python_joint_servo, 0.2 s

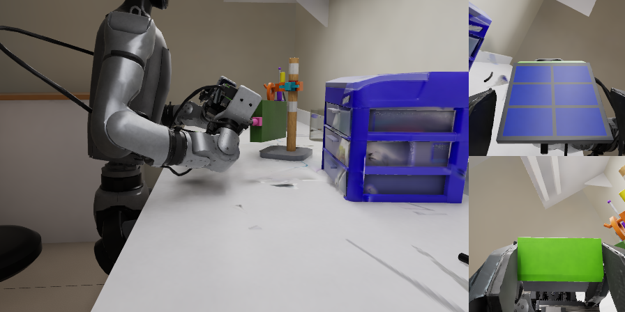R joints -2 -30 26 -9 74 -6 63, 197 -34 180, 27 76 59, 88 6 -48, 54. L joints 4 32 -9 -29 -60 20 -49, 188 10 169, 26 -90 35, -87 -6 49, 74. Camera 85 -795 208, 14 97 -21, 99 -14 0
right.servo_j([-0.041, -0.519, 0.456, -0.160, 1.295, -0.100, 1.106])
right.gripper.move(0.054)
left.servo_j([0.075, 0.560, -0.153, -0.502, -1.043, 0.342, -0.852])
left.gripper.move(0.074)

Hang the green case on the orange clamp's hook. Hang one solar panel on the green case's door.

right.gripper.move(0.013)
left.servo_j([0.060, 0.548, -0.171, -0.510, -1.037, 0.350, -0.829])
left.gripper.move(0.075)
